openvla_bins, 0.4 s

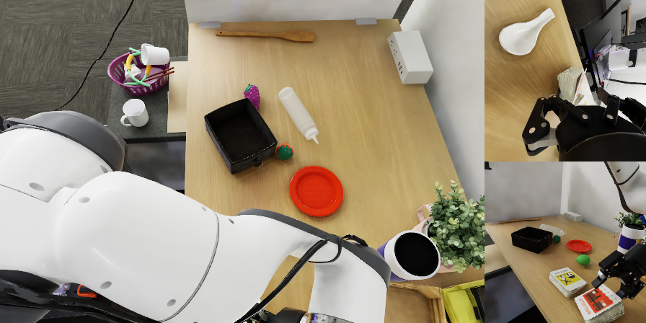R -7 316 649, -72 13 68, -58 -66 -48, 88. Camera 777, 2 -44 -90

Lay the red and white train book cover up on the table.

145 134 128 127 128 128 255
